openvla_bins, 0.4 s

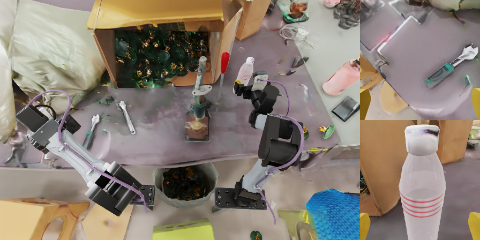R 315 -180 948, -12 -79 60, 99 -11 6, 92. L -452 51 779, -42 4 91, 68 -65 34, 93. Camera 929, 0 -46 -89

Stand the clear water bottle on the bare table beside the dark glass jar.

126 111 146 128 127 128 255 128 128 128 128 128 128 255
